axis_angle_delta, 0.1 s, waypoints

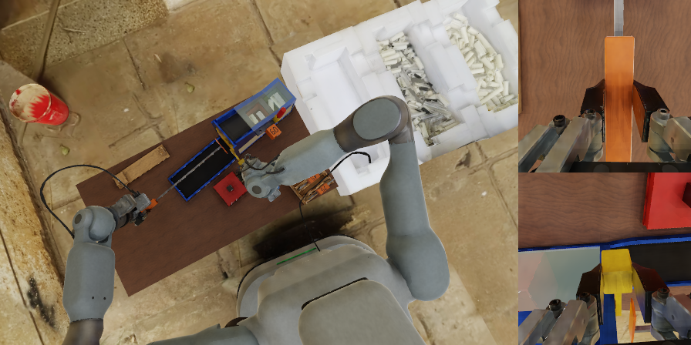R 423 50 289, 32 10 -94, -31 95 0, 24. L 411 422 285, 6 -21 -98, -95 -31 0, 20. Camera 275 58 1493, 8 -4 -100, -38 -92 0

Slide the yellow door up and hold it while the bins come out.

right position: 0.0 0.0 9.1; rotation: -0.41 -0.77 0.48 0.4; gripper: 0.0
left position: 0.0 0.0 0.0; rotation: 0.89 -0.17 -0.41 0.2; gripper: 0.0
